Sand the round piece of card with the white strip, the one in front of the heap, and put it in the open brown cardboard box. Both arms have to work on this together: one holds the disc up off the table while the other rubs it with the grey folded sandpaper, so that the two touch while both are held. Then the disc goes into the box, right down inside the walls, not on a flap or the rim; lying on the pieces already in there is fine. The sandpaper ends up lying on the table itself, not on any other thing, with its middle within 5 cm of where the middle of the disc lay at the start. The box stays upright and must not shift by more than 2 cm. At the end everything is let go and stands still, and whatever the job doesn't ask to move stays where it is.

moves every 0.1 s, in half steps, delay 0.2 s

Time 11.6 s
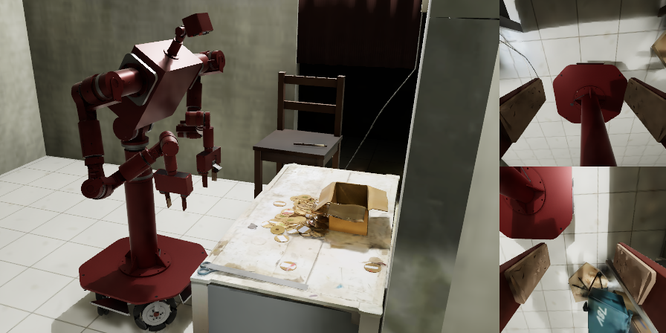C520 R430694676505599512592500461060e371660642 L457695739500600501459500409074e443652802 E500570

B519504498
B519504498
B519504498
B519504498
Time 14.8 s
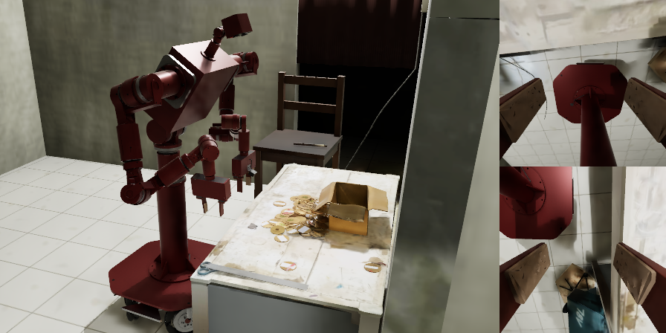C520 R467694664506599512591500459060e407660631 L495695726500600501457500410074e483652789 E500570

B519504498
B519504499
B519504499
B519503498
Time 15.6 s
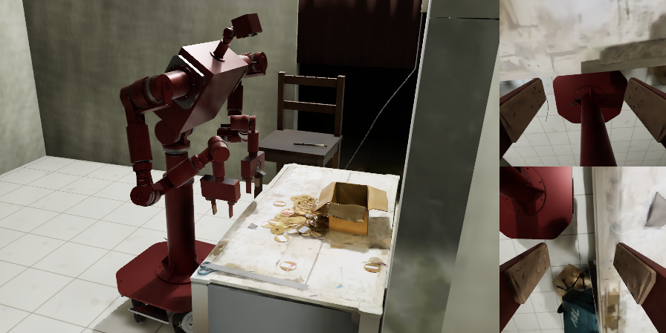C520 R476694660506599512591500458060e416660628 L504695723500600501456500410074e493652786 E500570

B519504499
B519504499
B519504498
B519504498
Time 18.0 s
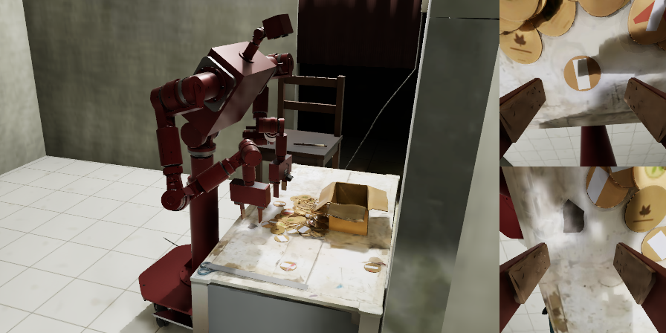C520 R503694650506599512590500457060e442660619 L533695712500600501455500411074e522652775 E500570

hold
hold
hold
hold
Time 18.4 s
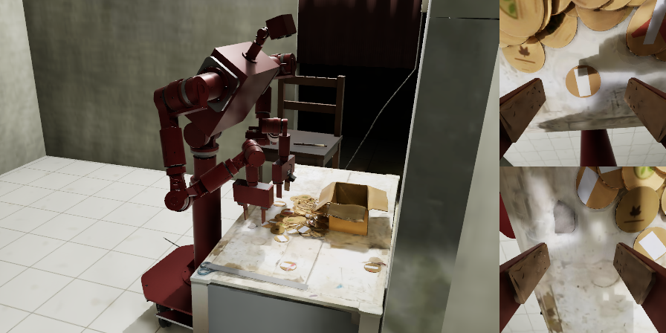C520 R506694649506599512590500457060e445660619 L535695711500600501455500411074e524652775 E500570

R496512518493502504493 L491516505
R491526536487504509493 L482532509
R491530540487504509487 L482538509e520510521
R494532537486504507488 L486536507501502502500e532510520
R497530524491502505495 L496530504
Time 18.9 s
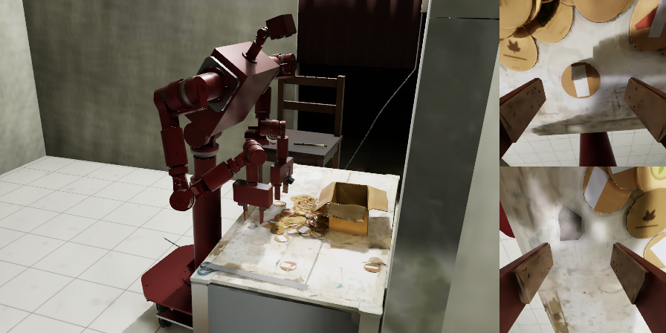C520 R504698654503600506589500455051e446660622 L533698711500600500455500411074e524653776 E500570

R498526514 L497524504
R497520504498500501500 L498518501
R498516501 L498514501e531502504
R500508500 L500508500e532502502
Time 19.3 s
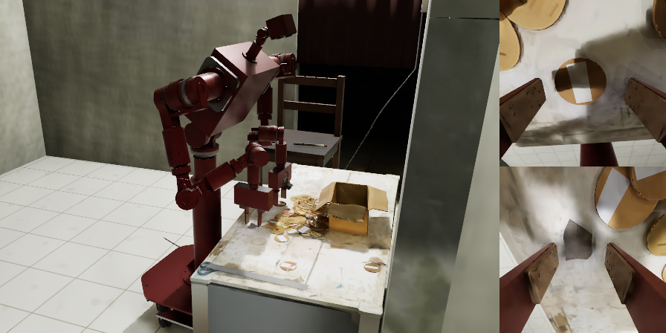C520 R504703658500600501589500454043e447661627 L532704712499600500454500411074e528654779 E500570

L505504502
L500500500
hold
L498502501
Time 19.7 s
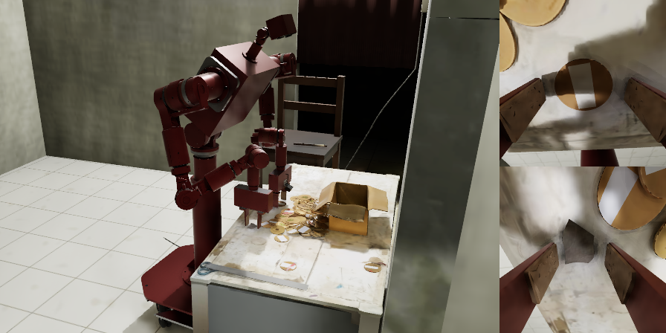C520 R504705658500600500589500454043e447661627 L532706713499600501454500411074e532655780 E500570

L499504503500498500500
L499504503
Le525500501
L498504501e531500500
L503506501
L500504500
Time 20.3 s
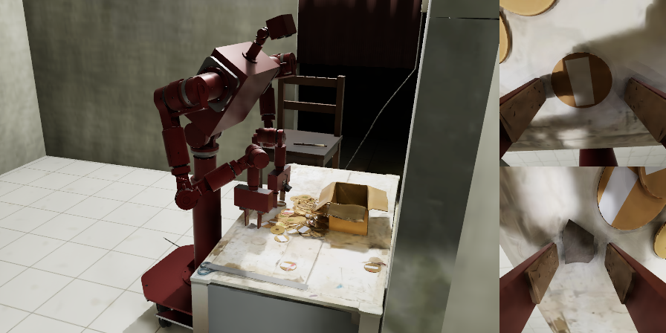C520 R504705658500600500589500454043e447661627 L531707713499600501455500411074e534655781 E500570

L500504500
L500506500e522498500
L498506501e529498499
L500500500
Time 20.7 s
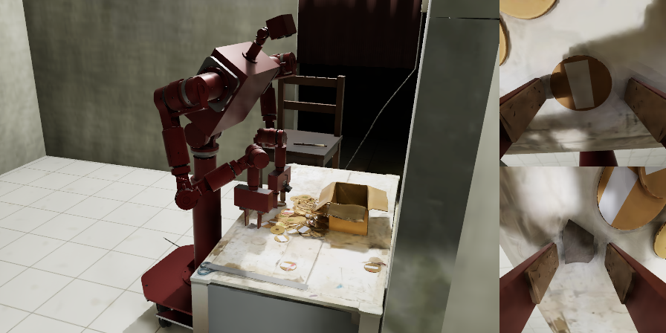C520 R504705658500600500589500454043e447661627 L531707713499600500455500411074e536655781 E500570

L500500500
L498500501
L498498501
hold
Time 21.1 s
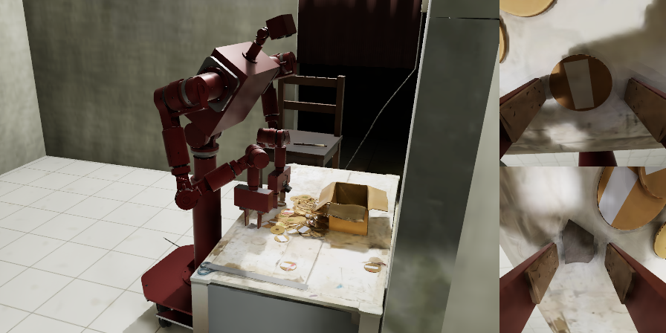C520 R504705658500600500589500454043e447661627 L531707713499600500455500411074e539654781 E500570

R499502503
R499504503500498500500
R499506503 L500502500
R498508505500496500500 L500502500
R498508505 L500504500e524498499
R499506503 L501504502e527496500
R501504502
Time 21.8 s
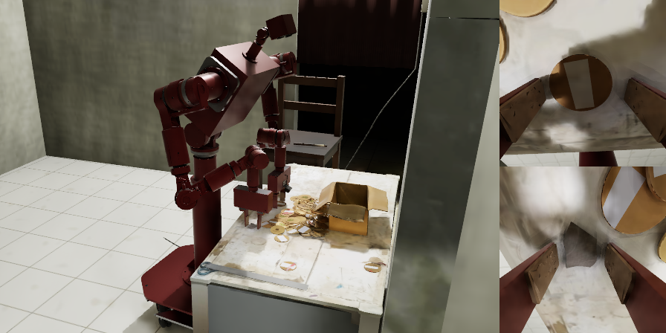C520 R504706659500600500589500455043e446661627 L531707713499600500455500411074e539654781 E500570

R500504500
R498504501 L500500500
R500504500
R500502500499498498493 L500500500500500500495
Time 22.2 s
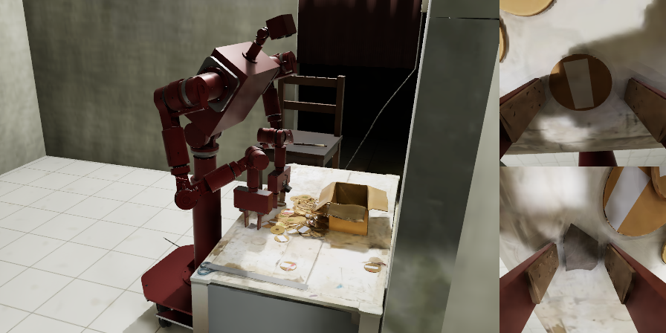C520 R504707659500600500589500455043e446661627 L531707713499600500455500411074e542654781 E500570

R501502502499498498493 L500500500500500500495
R499502503500500500487 L500502500500500500491
R499500498498500501487 L500502500500500500491
R499494498500500500487 L499500498500500500491
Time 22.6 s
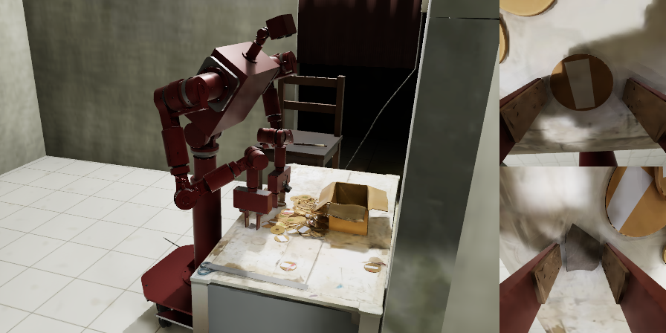C520 R503707659501600500590499456034e446661627 L531707713499600500455500411069e542654781 E500570

R500496500500500500487 L500500500500500500491
R500500500500500500487 L500498500500500500491
R500502500500500500493 L500500500500500500491
R500500500500500500493 L500500500500500500491
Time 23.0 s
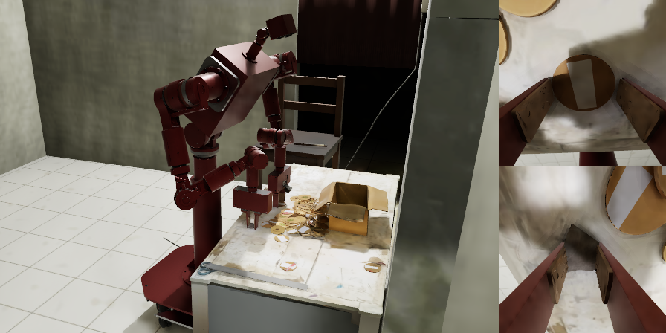C520 R503707659500600499590499456023e446661627 L531707713499600500455500411057e542654781 E500570

R500500500500500500493 L500500500500500500491
L498500501500500500495
L500500500500500500495
L500500500500500500495
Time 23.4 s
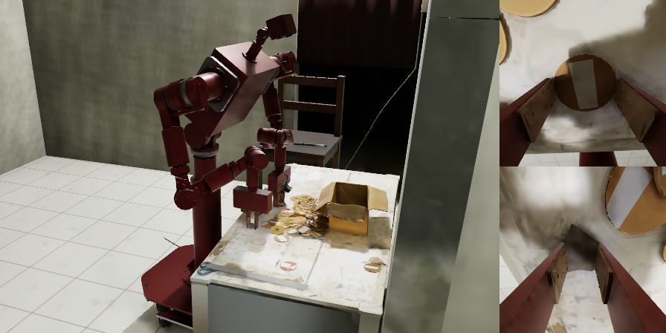C520 R503707659500600499590499456023e446661627 L531707713499600500455500411054e542654781 E500570

R498502501 L500502500500500500506
R498504501
hold
hold
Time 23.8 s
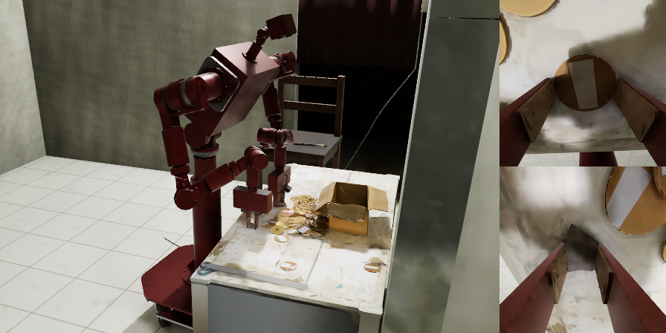C520 R503707659500600499590499456023e446661627 L531707713499600500455500411054e542654781 E500570

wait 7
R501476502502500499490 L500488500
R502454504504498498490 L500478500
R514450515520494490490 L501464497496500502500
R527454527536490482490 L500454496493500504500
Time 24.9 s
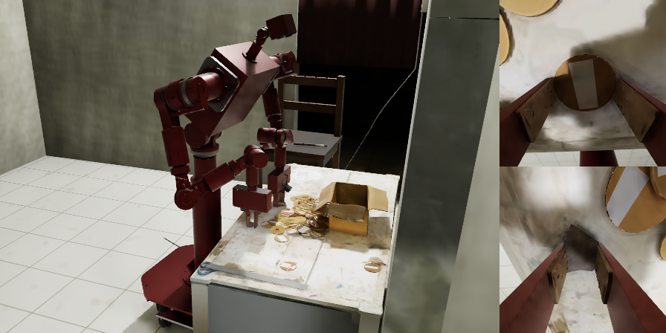C520 R503704659501600500590499456023e445661626 L531706713499600501455500411054e543654780 E500570

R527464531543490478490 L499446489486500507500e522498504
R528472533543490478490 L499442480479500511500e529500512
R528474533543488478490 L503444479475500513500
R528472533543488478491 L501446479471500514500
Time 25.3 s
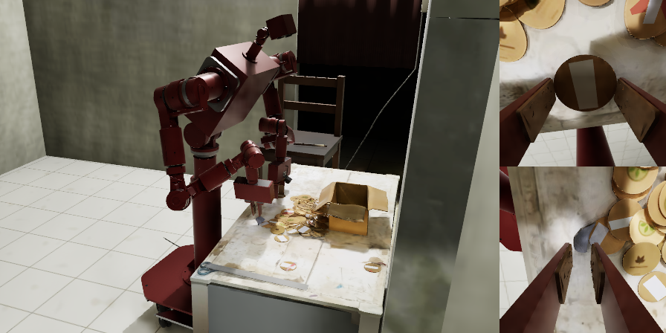C520 R509695665513596526593498463015e442660624 L530696711495600492455491411054e544654781 E500570

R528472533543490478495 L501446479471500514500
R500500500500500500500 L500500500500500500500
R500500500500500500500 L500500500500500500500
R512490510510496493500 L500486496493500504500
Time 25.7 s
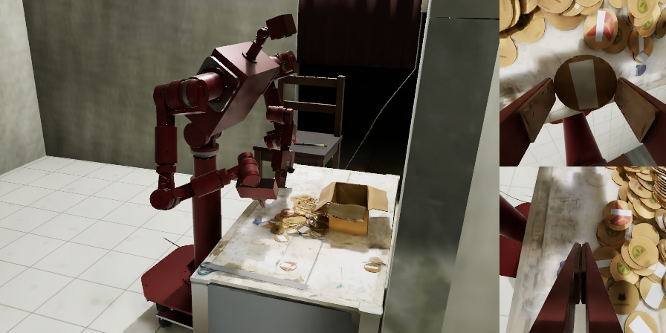C520 R513690671522583551595494469000e434659621 L531686707487596476457472414054e547654785 E500570

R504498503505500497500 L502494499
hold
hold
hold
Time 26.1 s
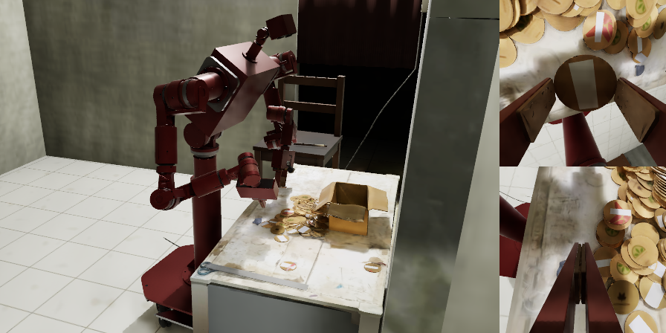C520 R514689672523582553595493469000e434659620 L531685706486595474457470415054e547654785 E500570

hold
R493504495492504506540
R486510489483506511540
R478516482471508514534
R469520475465512520516
R471518474463514521500
R472518476463512521500
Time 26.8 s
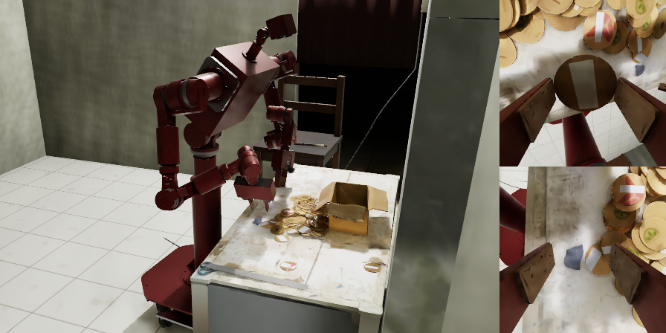C520 R510692668517591538593497465053e438660622 L531685706486595474457470415054e547654785 E500570

R479514481471508514500
R487508488482506509500
R493504495491504505500
hold
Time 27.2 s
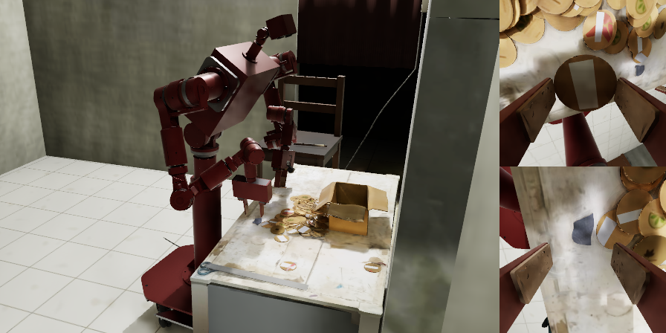C520 R505695664507599515591500458055e445661626 L531685706486595474457470415054e547654785 E500570

hold
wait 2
R506512508493504504493
R511522517486508507493
R513526521484508508489
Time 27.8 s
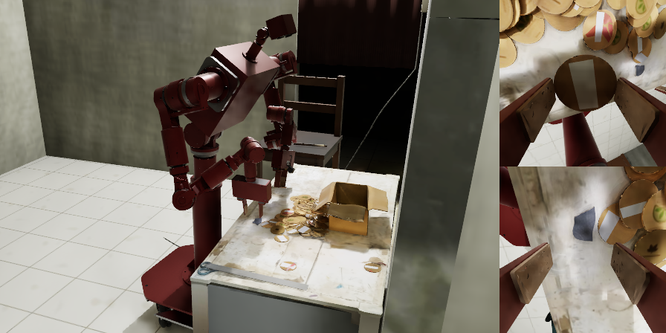C520 R504696664506599511590500456053e446661627 L531685706486595474457470415054e547654785 E500570

R512528519487508509491
R506528512492504506500
R504524507
R501518502
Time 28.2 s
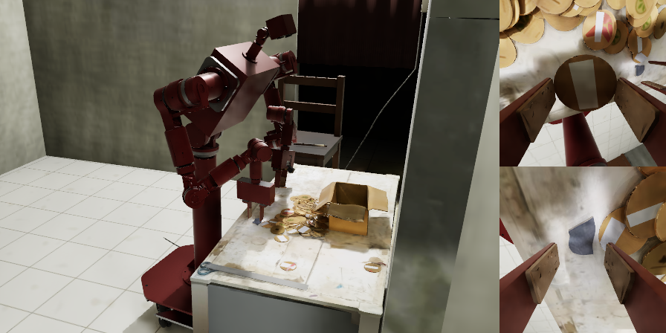C520 R507702667500600501587500451042e452661633 L531685706486595474457470415054e547654785 E500570

R500514500498502501500
R500508500
hold
hold
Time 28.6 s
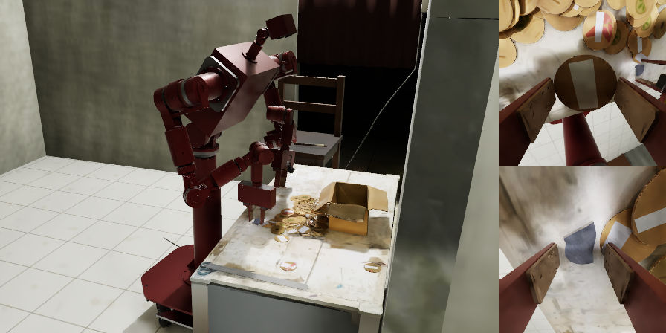C520 R507705667500600500587500450041e452661634 L531685706486595474457470415054e547654785 E500570

hold
R498502501500500500493
R497506504501500497493
R496506502
R496506502
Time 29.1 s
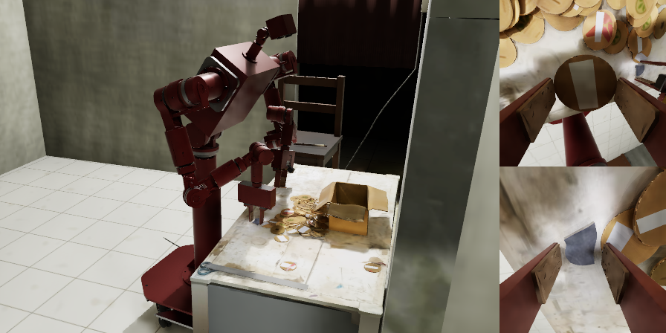C520 R507706668500600500587500450036e451661634 L531685706486595474457470415054e547654785 E500570

hold
R496502502
R496502502
R495502503
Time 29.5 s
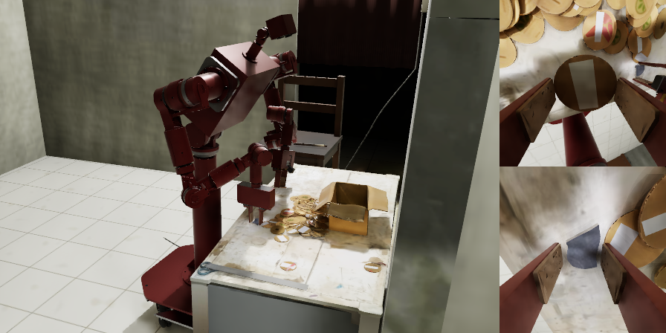C520 R507706668501600500586499450035e450661634 L531685706486595474457470415054e547654785 E500570

R497502504
R496502502
R495500503
R495500503
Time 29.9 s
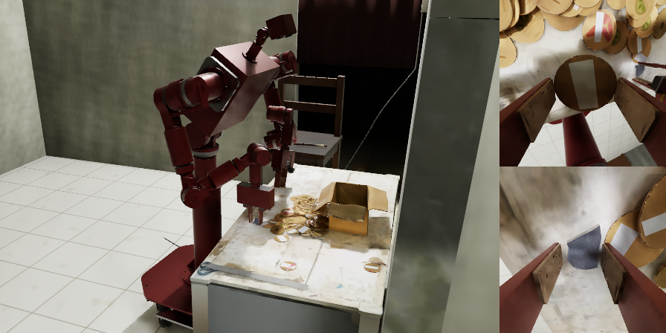C520 R507706668502600500586498450035e449662634 L531685706486595474457470415054e547654785 E500570

hold
hold
hold
hold
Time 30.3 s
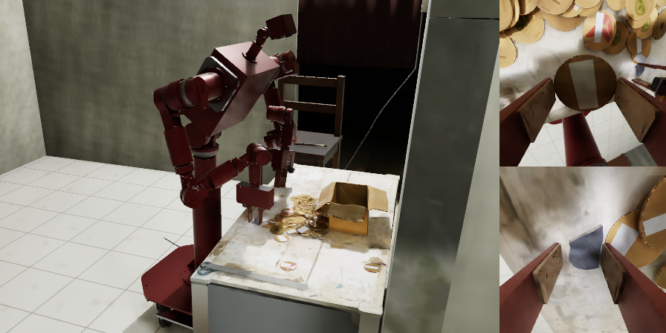C520 R506706669502600500586498450035e449662634 L531685706486595474457470415054e547654785 E500570

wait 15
R496500502
R495500503
R495500503
R496500502
hold
hold
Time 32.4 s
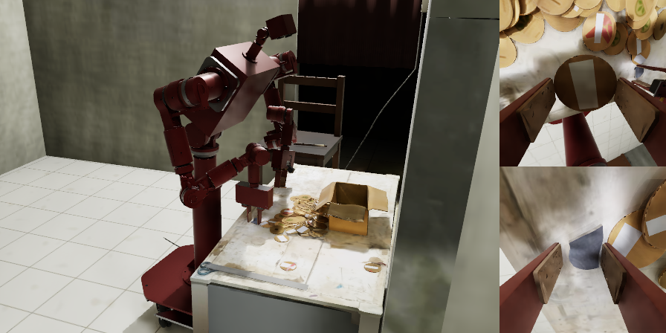C520 R505706669501600500586499450035e448662634 L531685706486595474457470415054e547654785 E500570

hold
R500502500
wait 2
R498500501500500500493
R498500501500500500493
R498500501500500500487
R500500500500500500487
R500500500500500500487
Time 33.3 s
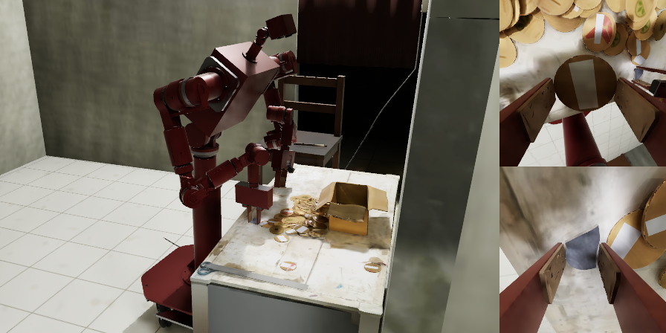C520 R505707669502600500586498450026e448662634 L531685706486595474457470415054e547654785 E500570

R500500500500500500487
R500500500500500500493
R500500500500500500493
R500500500500500500493
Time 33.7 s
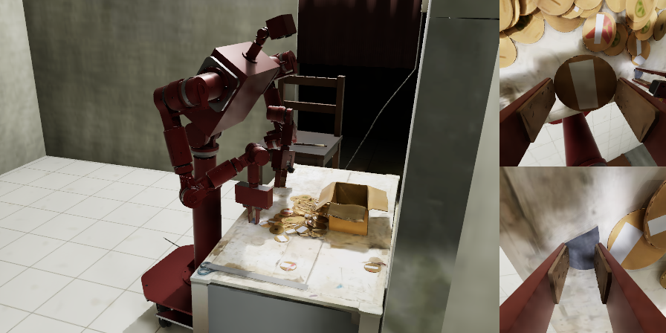C520 R505707669501600500586499450022e448662634 L531685706486595474457470415054e547654785 E500570

R500502500
R500504500
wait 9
R500494500500500500478
R500488500
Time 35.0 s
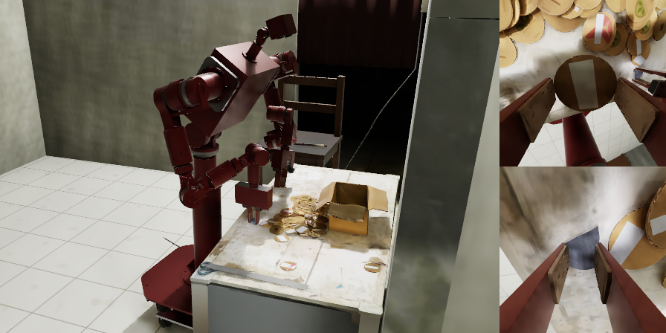C520 R505707669501600500586499450022e448662634 L531685706486595474457470415054e547654785 E500570

R500480500
R500474500
R501484502
hold
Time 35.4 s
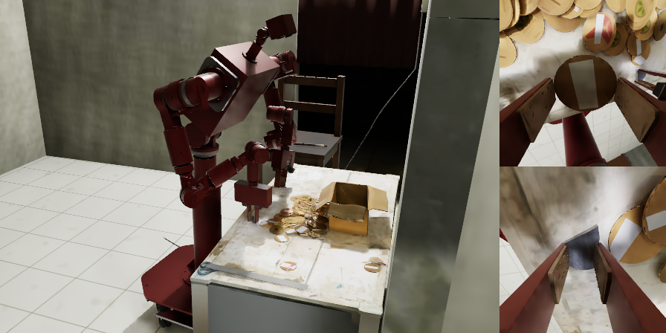C520 R504704669501600499586499450022e449662635 L531685706486595474457470415054e547654785 E500570

hold
hold
R504480503504500498490 L498494496498500501500
R505460506509500495490 L499488494495500503500
R512464514523500488490 L499484494493500504500
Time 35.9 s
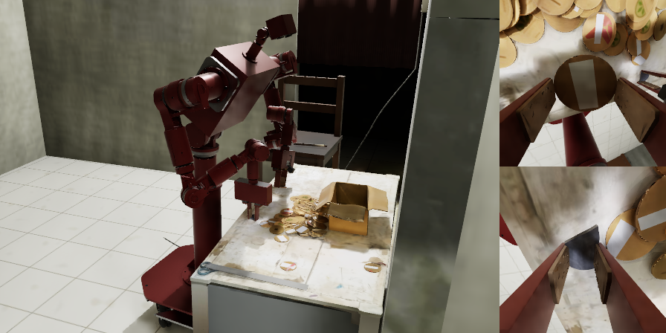C520 R504702669501600500586499450022e449661635 L531685706486595474457470415054e547654785 E500570

R519476520534502483490 L501480493491500505500
R517482521536502482490 L499476489489500505500
R518480522536502482490 L498472487487500506500
R518480522536502482490 L498468487486502507500
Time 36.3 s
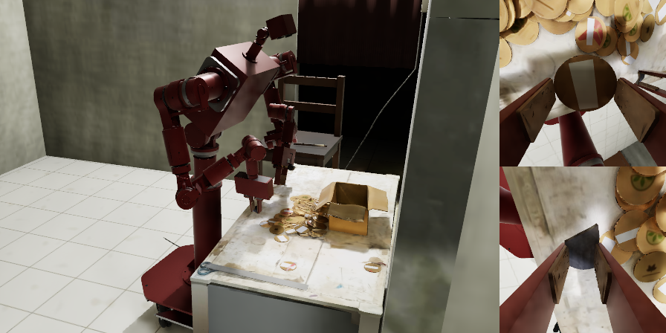C520 R508695673511598518586500449022e445661633 L531681705484593468458464417054e548655786 E500570

R517480521538502481490 L500468487486500507500e513500507
R517480521538502481490 L500470487487500506500
R517480521536502482490 L501472488487500506500
R517480521536502482490 L499474489487500506500
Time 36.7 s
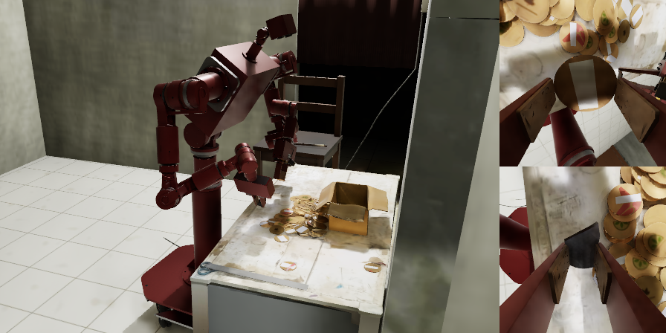C520 R512690678524586544586501449022e433660630 L530675702479589459460454421054e548655787 E500570

R518478522538502481490 L498478492489500505500
R518478522538502481490 L498480492491500504500
R519478520538502483490 L499482494493500504500
R519478520538502483490 L499484494493500504500
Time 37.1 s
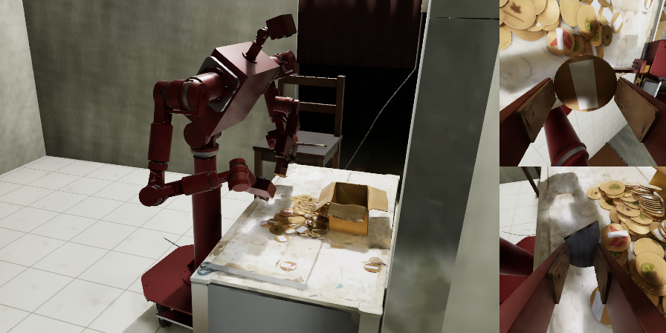C520 R516685683536567565586503450022e422658628 L530669700476584452462446425054e549655788 E500570

R520478521537504484490 L499486494493500504500
R518478522537504484490 L500488496
R518478522538502481490 L500488496496502502500
R519478520536502482490 L500490496495502503500
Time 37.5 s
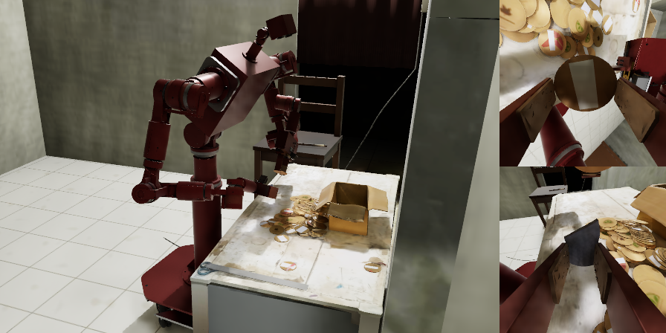C520 R520681687544542580586505450022e417656631 L530666698474581448463442428054e549655789 E500570

R519478520535502485490 L500492496
R519478524526502489490 L500494496496500502500
R519478529519500493490 L500494496
R516482528511500495490 L498498496
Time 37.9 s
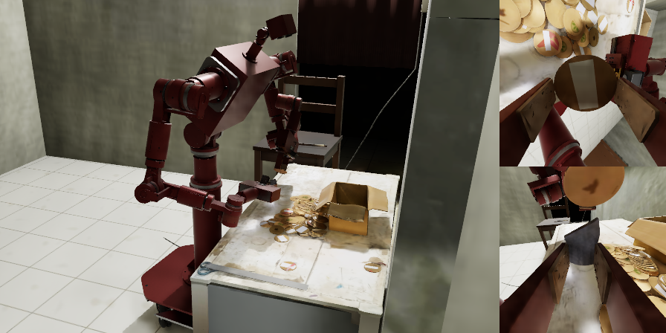C520 R524676691549515586586506450022e419657637 L530664698472579446464439430054e549655789 E500570

R513488522 L497502495498500501500
R511492517 L498504496
R506494513 L499504498
R503496505
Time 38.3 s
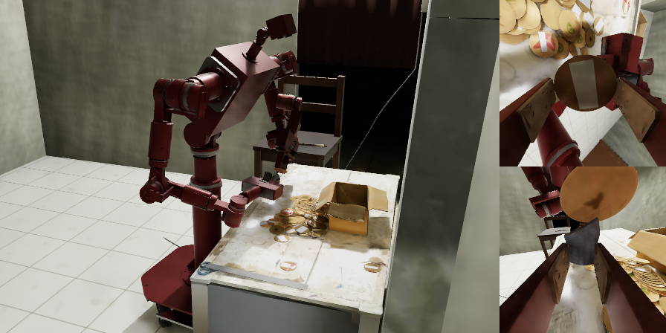C520 R527673696549507587586507450022e421657641 L530663697471578444464437431054e549655789 E500570

hold
hold
hold
L496502500497494495508
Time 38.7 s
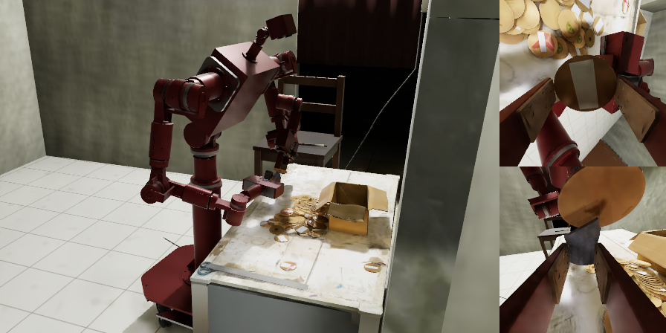C520 R528672698549507587586507450022e422657642 L530663696471578444464437431054e548656790 E500570

L493504499495490489500
L488504499494488487500
L488504499494488487500
L494502501496494493500
hold
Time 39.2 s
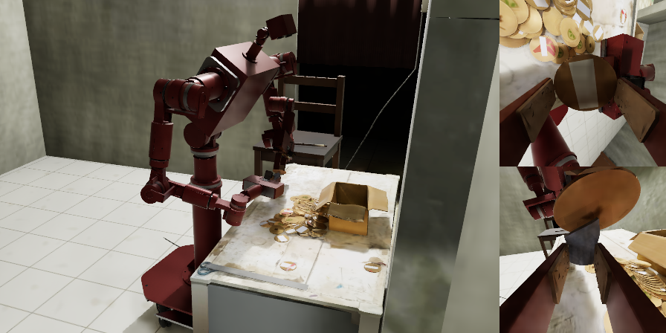C520 R528672698549507587586507450022e422657642 L529664696482578440464438431054e544657792 E500570

hold
hold
R496492496
R491482491
R498494501
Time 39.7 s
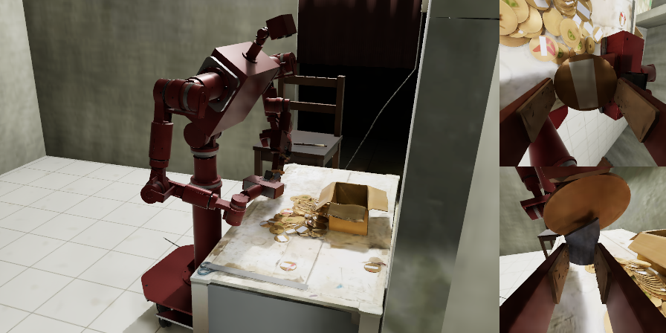C520 R528672697549507587587507450022e422657642 L527665696484577439464438431054e542657793 E500570

R507512514
R510516520
R511514521
R502502504
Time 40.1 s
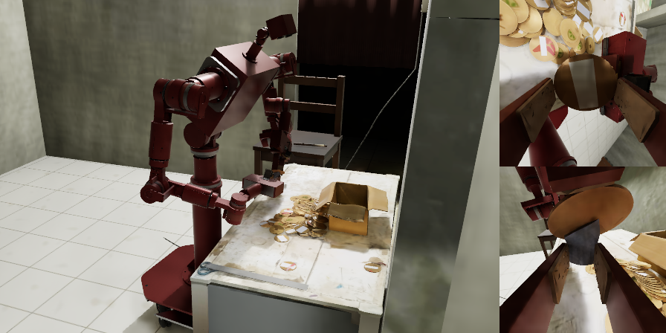C520 R528672698549507587586507450022e422657642 L527665696484577439464438431054e542657793 E500570

R493488486
R490484480
R491482482
R499496498
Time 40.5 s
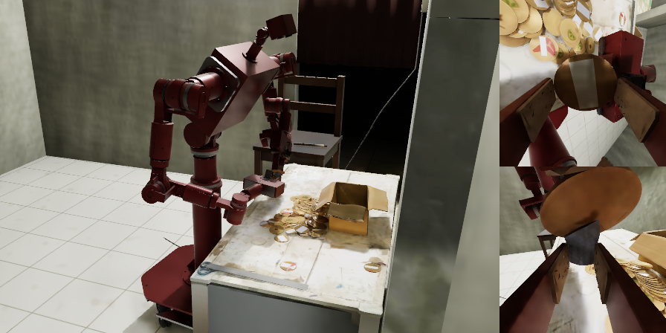C520 R528672699549508587586507450022e422657643 L527665696484577439464438431054e542657793 E500570

R506514513
R510516520
R511514521
R502500504
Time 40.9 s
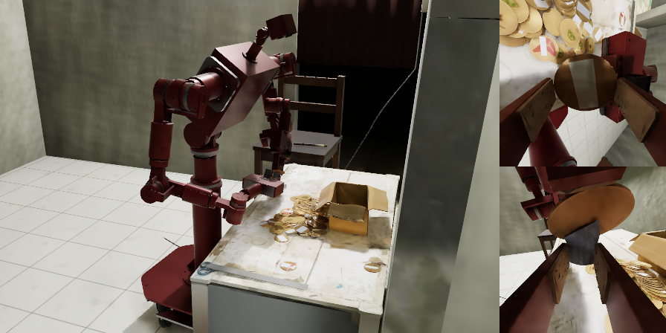C520 R528671699549507587586507450022e422657643 L527665696484577439464438431054e542657793 E500570

R493488486
R489484483
R489482483
R498498496
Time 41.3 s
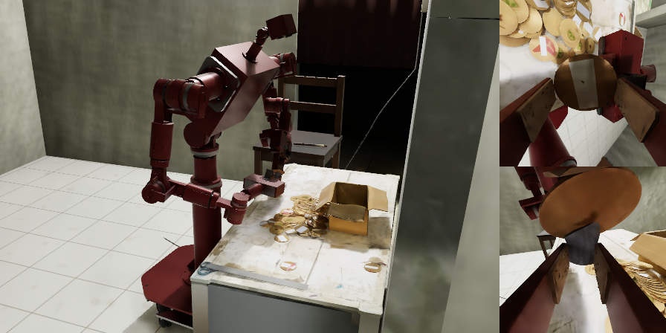C520 R528671699549508587586507450022e422657643 L527665696484577439464438431054e542657793 E500570

R506512513
R510514520
R511514521
R502502504
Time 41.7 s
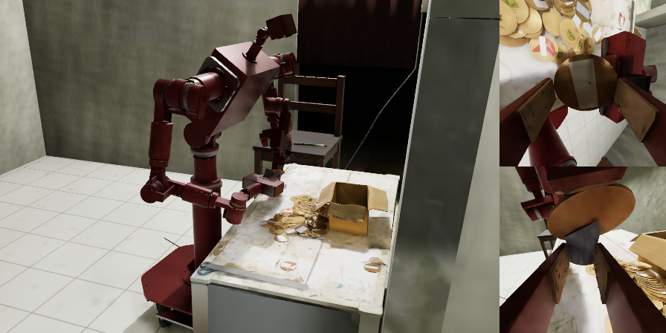C520 R528671699549507587586507450022e422657643 L527665696484577439464437431054e542657793 E500570

R494488487
R491484482
R491482482
R498496496
